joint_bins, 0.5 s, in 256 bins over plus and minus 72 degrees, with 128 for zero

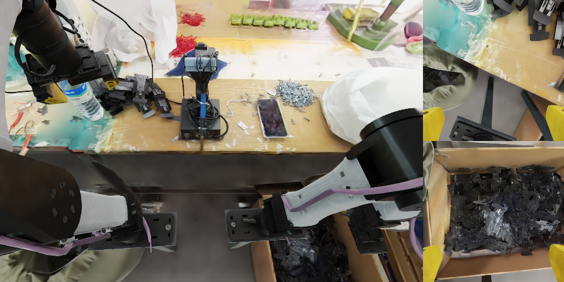R joints -90 98 26 6 6 -1, -15 -457 658, -10 -41 -91, -100 3 9, 89. L joints 11 78 90 -89 -4 -13, 239 231 966, 22 11 -97, 42 -91 -1, 83. Camera -78 -5 1272, 52 -5 -85, -5 -100 3

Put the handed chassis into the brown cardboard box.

done
